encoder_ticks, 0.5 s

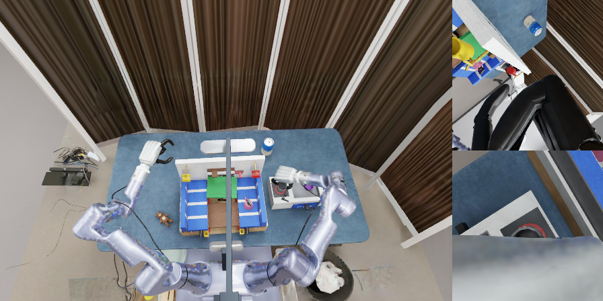R joints 58 -62 -11 -54 47 -59 224, 423 -293 147, -29 6 -96, 47 88 -9, 47, tips -20 88 129, -33 126 146, -31 77 88, -46 80 76, -61 81 63. L joints -50 -52 0 -92 70 74 -28, 504 232 377, 20 -87 -45, 78 -13 61, 51, tips 21 88 122, 42 131 141, 32 81 73, 48 82 65, 64 82 55. Camera -92 9 1389, 51 -2 -86, -3 -100 0
2708,1343,1924,1437,2583,1378,4602,47,-20,88,129,-33,126,146,-31,77,88,-46,80,76,-61,81,63,1479,1460,2049,1003,2846,2892,1734,51,21,88,122,42,131,141,32,81,73,48,82,65,64,82,55

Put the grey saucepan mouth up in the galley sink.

2633,1397,1943,1360,2672,1473,4575,0,-20,88,129,-33,126,146,-31,77,88,-46,80,76,-61,81,63,1479,1460,2049,1003,2846,2892,1734,55,21,88,122,42,131,141,32,81,73,48,82,65,64,82,55
